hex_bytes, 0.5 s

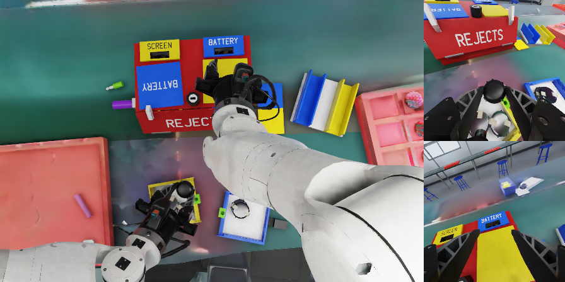R 1 694 225, -5 61 79, 96 25 -14, 61. L -111 797 -49, 36 72 59, 91 -13 -39, 40. Camera 868, -5 99 9, 100 5 0

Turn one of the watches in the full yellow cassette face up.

7BA84571481275A9F43E08928638027C5933667A48
